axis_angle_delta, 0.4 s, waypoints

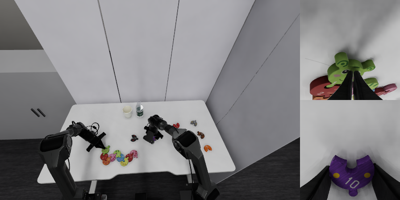R 369 -71 12, 0 0 -100, 56 83 0, 49. L 303 268 27, -19 -51 -84, 67 -69 27, 0. Camera -81 -15 880, 69 -4 -72, -5 -100 1

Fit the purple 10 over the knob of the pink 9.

right position: 0.0 0.0 2.2; rotation: 0.65 -0.76 0.01 2.3; gripper: 3.9
left position: -0.2 0.1 -0.3; rotation: 0.90 0.20 -0.39 0.8
